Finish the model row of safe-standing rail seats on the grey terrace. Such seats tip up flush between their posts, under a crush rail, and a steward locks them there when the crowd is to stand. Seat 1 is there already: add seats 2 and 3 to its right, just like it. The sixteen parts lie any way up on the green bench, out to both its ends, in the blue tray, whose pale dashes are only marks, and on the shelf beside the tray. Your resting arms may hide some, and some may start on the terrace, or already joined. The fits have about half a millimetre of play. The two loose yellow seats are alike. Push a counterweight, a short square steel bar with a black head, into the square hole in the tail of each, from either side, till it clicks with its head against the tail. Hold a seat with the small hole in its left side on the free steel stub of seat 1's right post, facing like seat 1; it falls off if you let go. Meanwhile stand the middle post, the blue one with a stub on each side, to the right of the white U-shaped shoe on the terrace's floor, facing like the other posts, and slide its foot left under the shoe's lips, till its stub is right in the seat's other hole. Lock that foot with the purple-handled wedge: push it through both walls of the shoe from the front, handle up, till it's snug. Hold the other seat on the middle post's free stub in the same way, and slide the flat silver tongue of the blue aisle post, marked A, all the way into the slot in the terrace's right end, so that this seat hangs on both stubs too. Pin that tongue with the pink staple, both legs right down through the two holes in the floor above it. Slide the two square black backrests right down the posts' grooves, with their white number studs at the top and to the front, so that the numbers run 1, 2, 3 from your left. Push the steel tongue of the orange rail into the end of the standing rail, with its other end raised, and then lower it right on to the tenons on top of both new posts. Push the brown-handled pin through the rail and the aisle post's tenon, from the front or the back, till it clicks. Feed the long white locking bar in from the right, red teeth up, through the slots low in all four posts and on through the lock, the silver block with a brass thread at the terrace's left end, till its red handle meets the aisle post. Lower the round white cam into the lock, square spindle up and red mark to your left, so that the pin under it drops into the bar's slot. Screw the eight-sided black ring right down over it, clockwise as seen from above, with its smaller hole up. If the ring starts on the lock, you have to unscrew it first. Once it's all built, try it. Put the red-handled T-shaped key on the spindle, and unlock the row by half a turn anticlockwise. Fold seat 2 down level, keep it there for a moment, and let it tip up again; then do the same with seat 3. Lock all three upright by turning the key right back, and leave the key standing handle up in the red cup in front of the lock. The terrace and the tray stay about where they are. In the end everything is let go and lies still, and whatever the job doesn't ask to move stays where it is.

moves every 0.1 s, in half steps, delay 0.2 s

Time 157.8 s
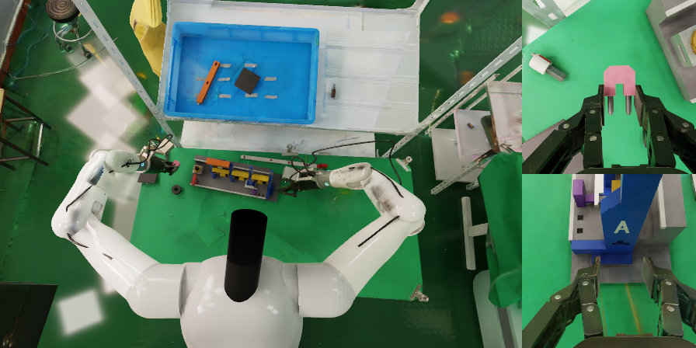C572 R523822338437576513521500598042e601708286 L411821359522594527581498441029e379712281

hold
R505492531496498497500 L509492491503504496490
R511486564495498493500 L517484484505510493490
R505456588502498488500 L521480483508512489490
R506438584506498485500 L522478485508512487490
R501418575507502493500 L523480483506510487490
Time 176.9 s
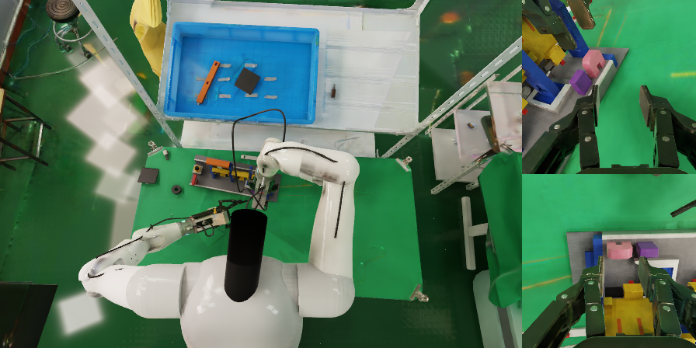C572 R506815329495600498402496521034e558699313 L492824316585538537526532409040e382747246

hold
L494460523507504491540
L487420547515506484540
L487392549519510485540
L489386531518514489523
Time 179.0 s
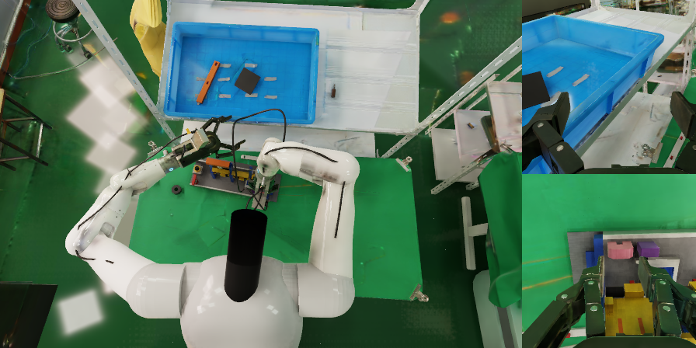C572 R506815329496600498402496521034e558699313 L489748374585507552551512415094e380730272

L528490607489482506500
L518498612492478513500
L504506608491474517500
L496508605489472519500
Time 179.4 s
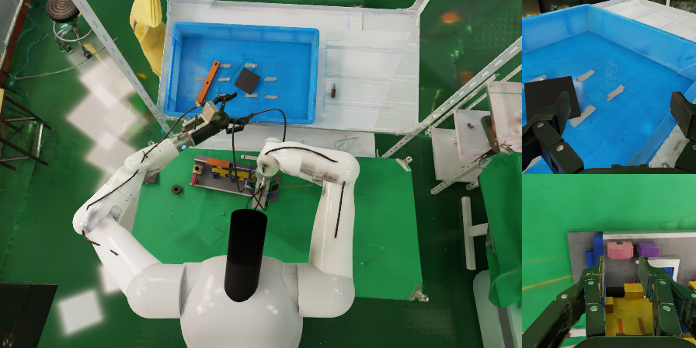C572 R506815329496600498402496521034e558699313 L494746400576516563564503423094e387719288

L493510588485472518500
L497510574481474515500
L504500555485478516500
L507488546489480517500
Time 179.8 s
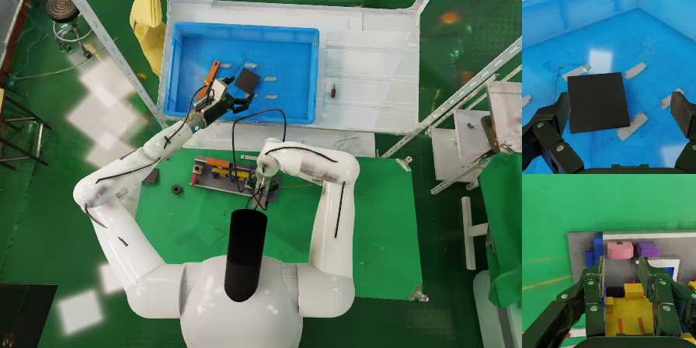C572 R506815329496600498402496521034e558699313 L492750418559533574578502437094e398698301

L510486530492486511500
L509488520497492508500
L502496510497496504500
L504496503
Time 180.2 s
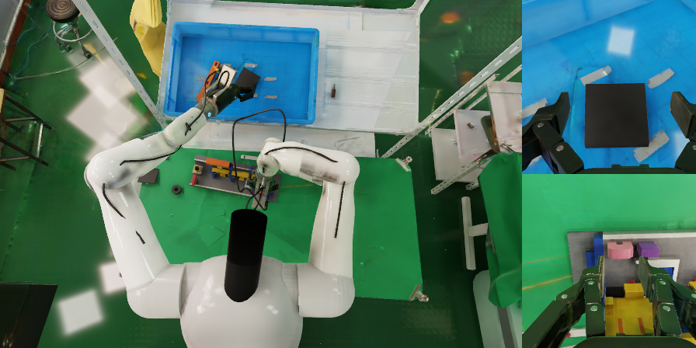C572 R506815329496600498402496521034e558699313 L493749425547542578584505446094e413679307

hold
hold
hold
hold
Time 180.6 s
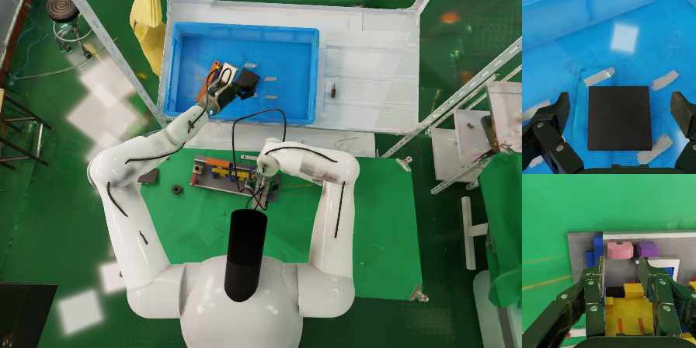C572 R506815329496600498402496521034e558699313 L493748425547542578584505447094e417677308

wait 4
L507516507505496509500
L514532516508494515500
L517524509504498511500
L506522511503498505500
L499522518505496505500
L508528513503498505500
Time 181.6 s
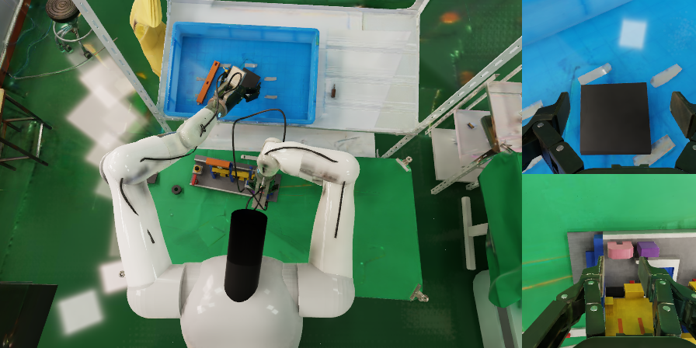C572 R506815329496600498402496521034e558699313 L495752428541542581585513449094e423678310

L507514509
L499510510
L500510510e495528505
L505514509502498500500e495532505
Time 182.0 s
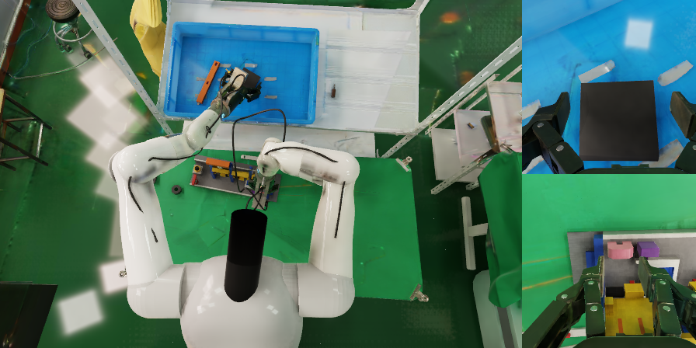C572 R506815329496600498402496521034e558699313 L496756430540542582586515451094e425682312

L499516508
L494514511
L499510510
L503506505
